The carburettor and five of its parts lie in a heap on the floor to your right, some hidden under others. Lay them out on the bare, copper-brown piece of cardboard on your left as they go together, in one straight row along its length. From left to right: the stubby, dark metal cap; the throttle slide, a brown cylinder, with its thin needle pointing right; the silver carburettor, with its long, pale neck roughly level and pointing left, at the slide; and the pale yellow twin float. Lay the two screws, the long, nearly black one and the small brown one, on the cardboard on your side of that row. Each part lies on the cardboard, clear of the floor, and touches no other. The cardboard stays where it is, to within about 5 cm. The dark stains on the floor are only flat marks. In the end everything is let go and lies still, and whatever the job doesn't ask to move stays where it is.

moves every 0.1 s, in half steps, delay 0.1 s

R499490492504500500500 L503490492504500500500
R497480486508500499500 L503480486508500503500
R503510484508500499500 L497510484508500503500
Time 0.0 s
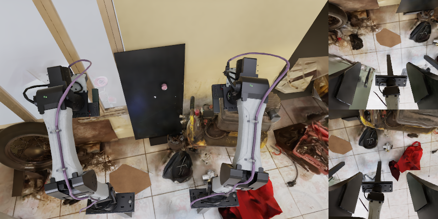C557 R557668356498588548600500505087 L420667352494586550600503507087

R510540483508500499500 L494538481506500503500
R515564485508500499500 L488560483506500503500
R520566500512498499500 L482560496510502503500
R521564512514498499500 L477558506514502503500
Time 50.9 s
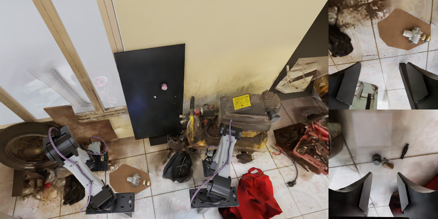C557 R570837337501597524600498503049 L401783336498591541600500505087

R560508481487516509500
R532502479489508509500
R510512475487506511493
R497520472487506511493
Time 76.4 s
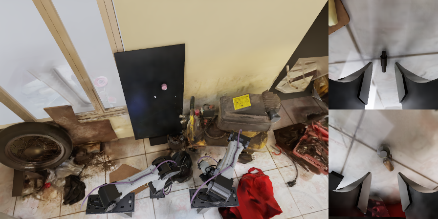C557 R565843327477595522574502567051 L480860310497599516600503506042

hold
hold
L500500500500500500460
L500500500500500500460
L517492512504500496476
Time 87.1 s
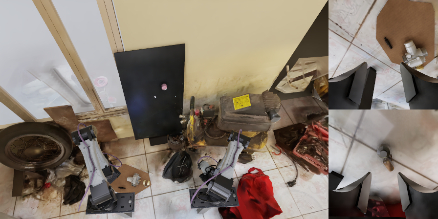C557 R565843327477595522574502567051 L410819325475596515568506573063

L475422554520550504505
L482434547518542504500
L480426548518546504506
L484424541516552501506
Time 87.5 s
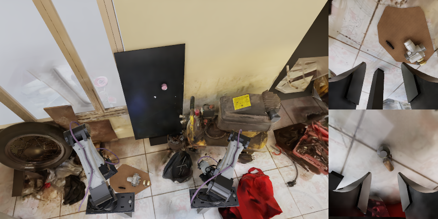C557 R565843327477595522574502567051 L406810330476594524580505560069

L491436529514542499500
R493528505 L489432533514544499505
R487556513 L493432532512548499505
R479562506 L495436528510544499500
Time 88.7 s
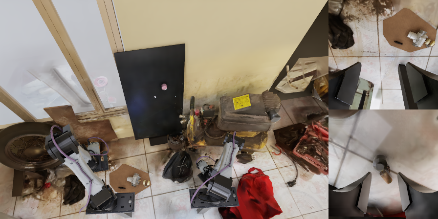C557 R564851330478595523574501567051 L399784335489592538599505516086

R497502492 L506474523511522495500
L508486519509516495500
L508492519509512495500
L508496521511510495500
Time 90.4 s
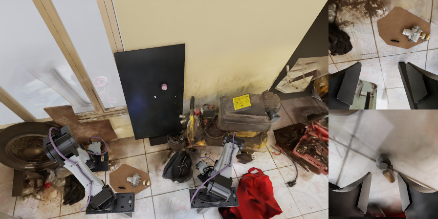C557 R564851329478595522575502567051 L402783335498592540600499505086

L495498506
L495498506
L498498504
hold
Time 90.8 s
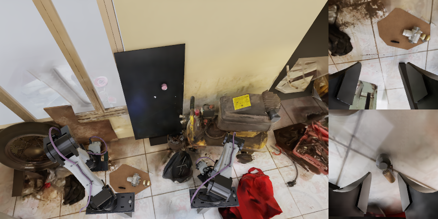C557 R564851329478595522575502567051 L401783335498591540600500505086

hold
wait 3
R492510499
R486518499500502502500
R488520501
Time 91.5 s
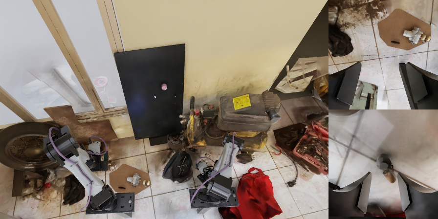C557 R562853328477595521574503567051 L401783336498591541600500505086

R493520507
R499518516
R500518518
R501514514
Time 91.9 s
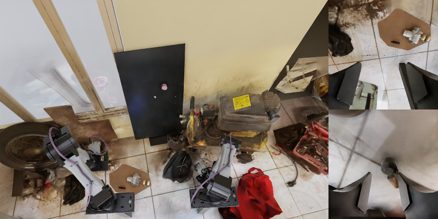C557 R561856328477595521574503567051 L401783336498591541600500505086

R501514512
R501514514
R501516514
R499510510
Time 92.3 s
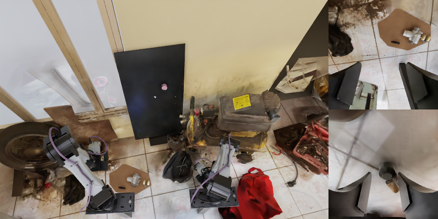C557 R561857329477595522574503567051 L401783336498591541600500505086

R499506506
R500502504
R501502506
R503502506
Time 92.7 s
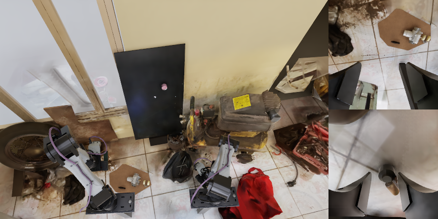C557 R561858329477595522574503567051 L401783336497591541600500506086

R503502506
R501502506
hold
hold
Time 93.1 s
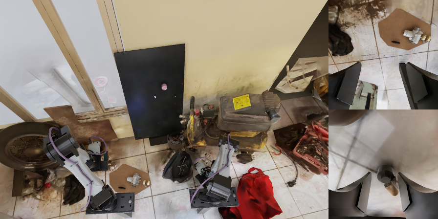C557 R561858330477595522575503566051 L401783336497591541600501506086

hold
hold
R502500500500500498460
R502500502500500498460
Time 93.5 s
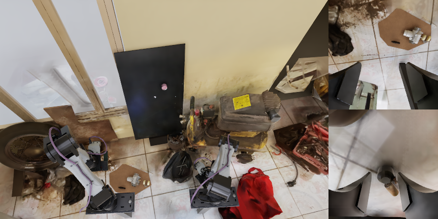C557 R561858330477595522575503566044 L401783336497591541600501506086

R508494521504500496464
R516486542508500497475
R516478542510500497475
R516470540508500497475
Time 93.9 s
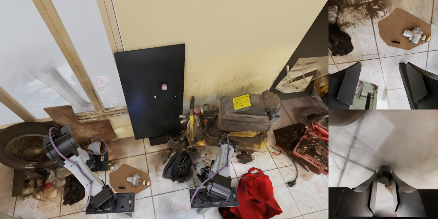C557 R561859330478595522575503566026 L401783335497591541600500506086

R514452539508500497490
R515438535508500497490
R515418537510500497490
R516404544512500495490
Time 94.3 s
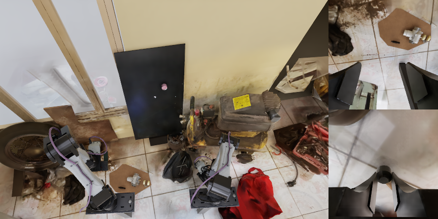C557 R561852330477595520575504566026 L401783335497591541600500506086

R515428535512500495490
R513460533512500495490
R510486523510500497490
R505492511506500499490
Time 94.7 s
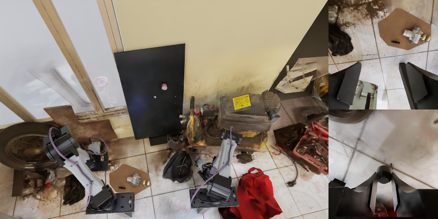C557 R561845331478595521575503566026 L401783335497591541600500506086

R502494504
R500496500
R498496496502500500490
R497498490
R499496494
R498496496
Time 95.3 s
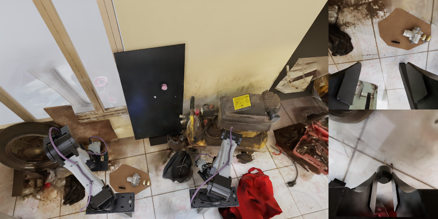C557 R561845331477595521575504566026 L401783335497591541600500506086

R500496498
R500496498
R500496500
R500496500
R500496500
R500496498
hold
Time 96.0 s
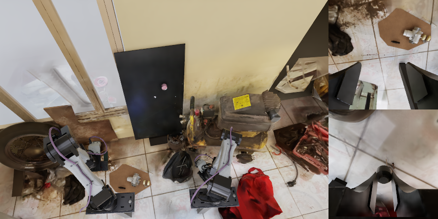C557 R561845330477595521575504566026 L401783335497591541600500506086

hold
hold
hold
hold
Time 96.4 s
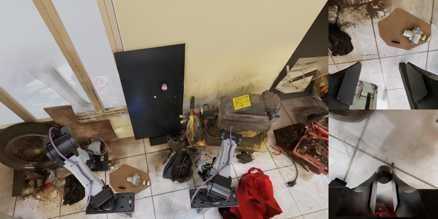C557 R561845330478595521575503566026 L401783335497591541600500506086

hold
R468498495500494500490
R439498488500490500490
R419498483500490500490
R416494494502494500490
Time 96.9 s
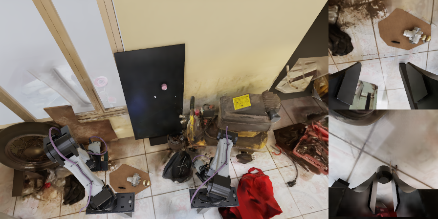C557 R553845327475595519569504572026 L401783336497591541600500506086

R426488517508500499490
R426484539512504497490
R450488540512508497490
R447490527510510499490
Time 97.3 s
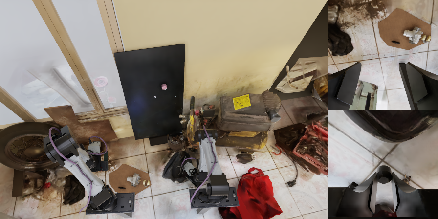C557 R540844326473595517562503578026 L401783336497591541600500506086

R442490517508510499490
R425490509506504499490
R435492508506504501490
R437492510506508501490
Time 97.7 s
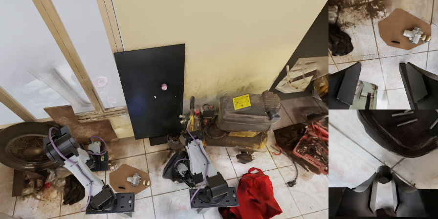C557 R529843324472595516558503582026 L401783336497591541600500506086

R433490512506510501490
R417490511506506501490
R426490519508504503490
R421488529510508503490
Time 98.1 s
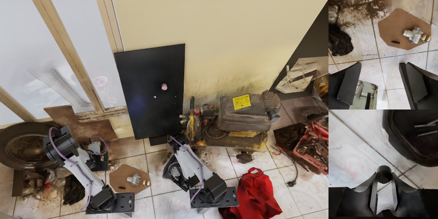C557 R521843318472595513554504584026 L401783336497591541600500506086

R411486534510508503490
R393486530510504503490
R409488530508502505490
R415490524506506503490
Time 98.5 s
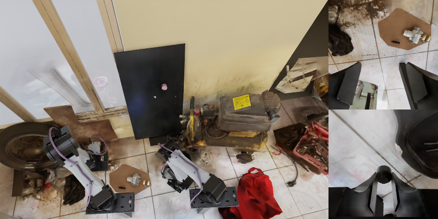C557 R511842318470594514552503585026 L401783336497591541600500506086

R416490516504506500490
R401490509504502498490
R412486514
R423508509504500498490
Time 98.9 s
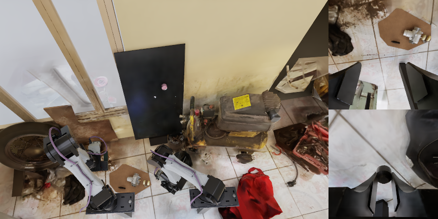C557 R500842316469594512548504588026 L401783336497591541600500506086

R438528502503500494490
R446542493501498492490
R465550489501496492490
R495552489499500488490
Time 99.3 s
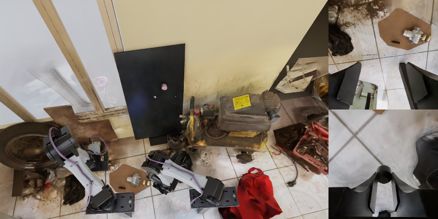C557 R489847316467593512544504590026 L401783336497591541600500506086

R511548495499504488490
R506540501501504490490
R493530505503504494490
R487520509504502496490
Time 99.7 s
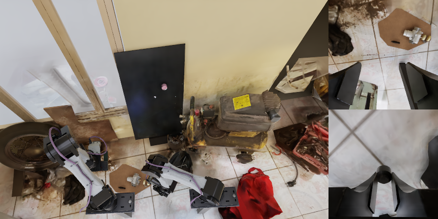C557 R492854314471595510544504590026 L401783336497591541600500506086

R487516509504504496490
R493516507504504496490
R495520508504504496490
R497522506504504496490
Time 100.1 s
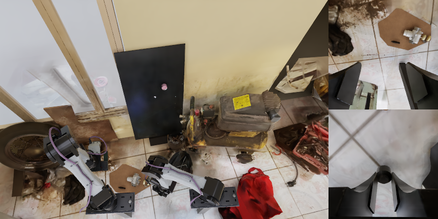C557 R490856314470595510544504590026 L401783336497591541600500506086

R495520508504504496490
R493512509504504496490
R491506509504504496490
R489504509504504496490
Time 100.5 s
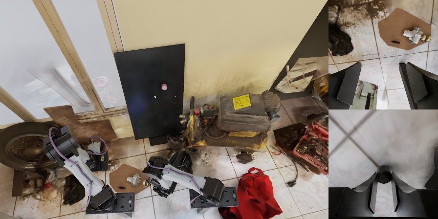C557 R491858314471595510544504590026 L401783336497591541600500506086

R489504511504504496490
R489502511
R493502507
hold
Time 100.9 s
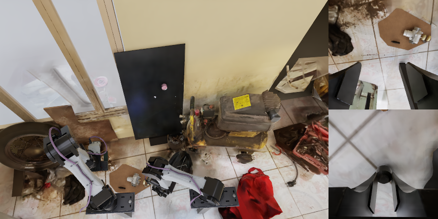C557 R490858315472595512545503589026 L401783336497591541600500506086

hold
hold
R498500502
R496498502
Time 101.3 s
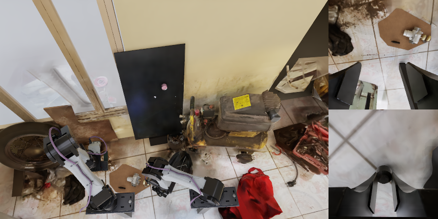C557 R490859315473595512545502589026 L401783336497591541600500506086

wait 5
R485494507502500504514
R475488512501500506506
R468484515503500508522
R460480518503500508513
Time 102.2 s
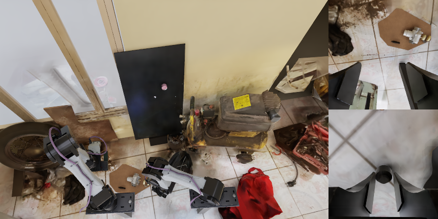C557 R490859315473595512545502589036 L401783336497591541600500506086

R462466519503498508518
R464452517503500508509
R484432519503498506506
R510420519502496504500
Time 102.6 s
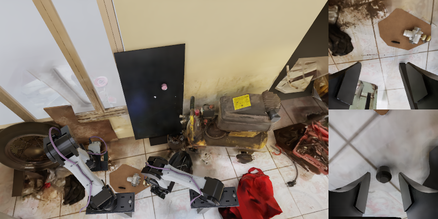C557 R489855315473595512545502589056 L401783336497591541600500506086

R516432520501494506500
R526446526503492508500 L525516492500508500500
R529458531505492511500 L550530484498516500500
R539458530503490510500 L572544480498522500500
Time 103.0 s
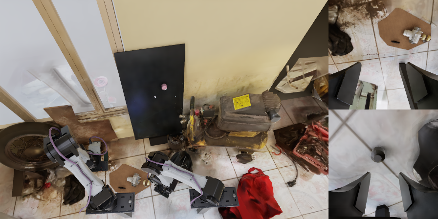C557 R499847315477597511545500589056 L403783335498591541600500504086

R518466526505488512500 L556540485498518500500
R517472530505486512500 L551540489500518502494
R521476534507486515500 L547540496504518504494
R543478532505486512500 L563548490502522504495
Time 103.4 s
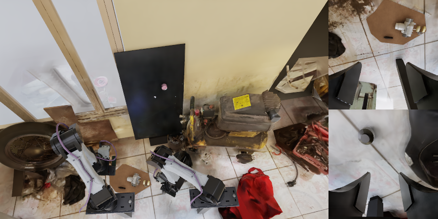C557 R508845317478597510544500590056 L413788331504592538600499493083

R534482525503488510500 L549538490502514504500
R541488518503484508500 L545534492504512504495
R551492513503482506500 L546536498506514505500
R574492507502482504500 L563546492504518504500
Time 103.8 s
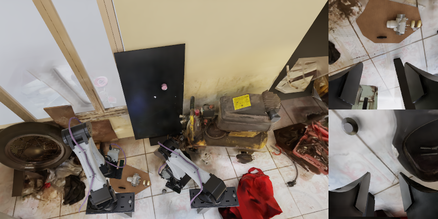C557 R516843322476596512542499591056 L423795330508593537598499480077

R564496500500486502500 L549536488502512502500
R563496496500484502500 L545532490504510504500
R562496500500480504500 L549534492504510504500
R576494499500480504500 L564544484502516504500
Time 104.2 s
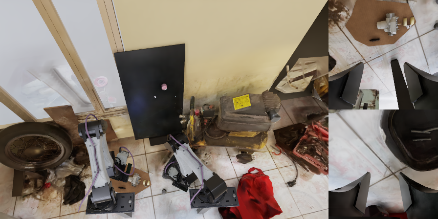C557 R527843324478597511540499591056 L433800327511593535595500470077

R561494493500484502500 L549536486500512502500
R557494487498480502495 L544536498504508502493
R559494487498476502495 L550538503506508503493
R577494487496480502500 L565548492504514502495
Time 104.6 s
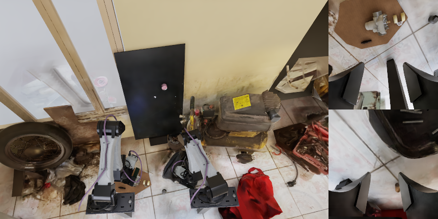C557 R538843327479597512538496592051 L442806325514593533591500459071

R562494482496484502500 L549538486502510502500
R555494473492480501500 L545538488502506502500
R555494473492476501500 L549540488502504504500
R570494476490480501500 L562550482500510504500
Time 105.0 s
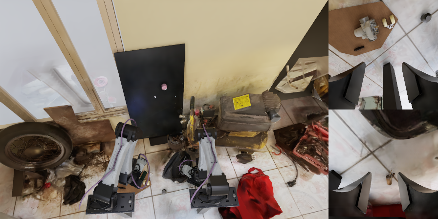C557 R550843327482598512537495593051 L453811324518593531586500449070

R554492483492484503500 L546540478498508504500
R551490495496480504500 L537542471495506506492
R557488513500476502500 L533548463493506507492
R574488521500480502500 L544558456491512509495
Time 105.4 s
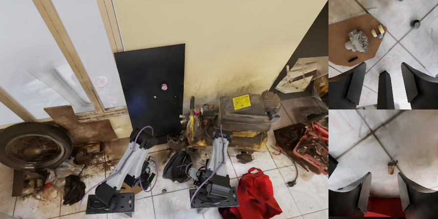C557 R560843323483598508535499594051 L463815323523592531581500442065

R560490522502484502500 L526548454491510509500
R558488519500482502500 L518550459491508511500
R561488512498480500500 L518558459491508513500
R575486511498482500500 L528570460491514515500
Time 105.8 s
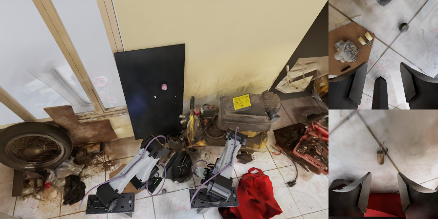C557 R571843326484598508531497595051 L475822320526592528575499433063

R563486510498486500500 L512556459493512513500
R527492494496486504500 L500562460491512515492
R490500475491486507500 L495574463490512517492
R471506461487490511500 L503584468492516517495
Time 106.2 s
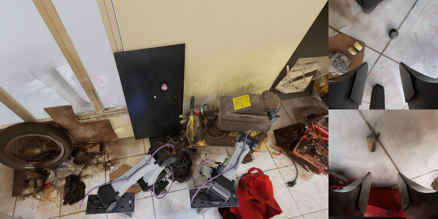C557 R579843327486599508529496596051 L483830318527593524568499427056

R473506463489494509500 L501566470495514516500
R475506466491496509500 L487558471495514516500
R479506470491496507500 L474556472494510518500
R480504474493496507500 L470560473494510518500
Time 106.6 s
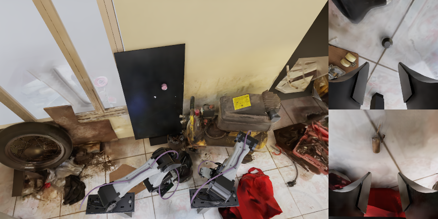C557 R578843325485599506528498596051 L489837317528593522563499422056

R482502474493496507500 L474554476495512516500
R482502474493496507500 L472546477495512514500
R482502476493496507500 L470542477495512514500
R482502478493496505500 L468540475495512514500
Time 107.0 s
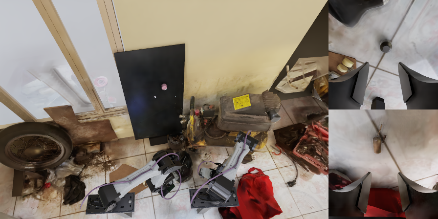C557 R578843325484599505527499596051 L492842318528594521560500420056

R486502483495498506500 L470540473495512512500
R489500489 L470540471495512512500
R493498493 L470540471495512512500
R496498498 L468534473495510512500
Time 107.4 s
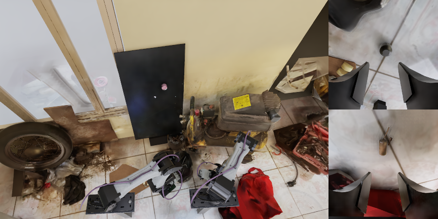C557 R576844323482598503525502597051 L493844318528594520558501418055

R496498498 L466528475495508512500
R496498498 L464524475495506510500
R496498498 L464524475495506510500
L464522475495506510500
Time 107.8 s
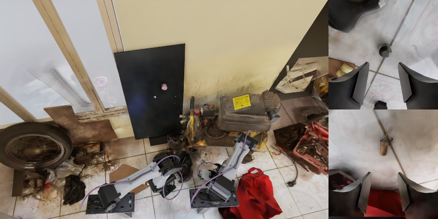C557 R576843322482598502525502597051 L493845317527594520557501418055

L464524475495506510500
L470520479497504508500
L483512486497504506500
L496502496
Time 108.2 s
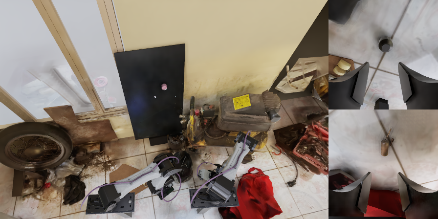C557 R576843322482598502525502597051 L488848314523596517555502417055

L506498503
L506498503
L504498502
L504498502
L502498502
L504498502
hold
L502498502
L504498502
L504498502
L508506505
L512512505500498498500
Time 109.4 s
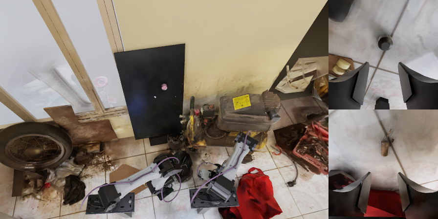C557 R576843322481598503526502597051 L488848314523596517555502416055

L514516505
L504518498500496500500
L493522491498496504500
L485526487497494506500
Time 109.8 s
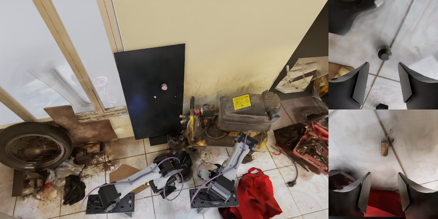C557 R576843322481598503526502597051 L493849317527595519554502416055

L483526486495494506500
L483520486495494506500
L481516488496494504500
L481512488498494504500
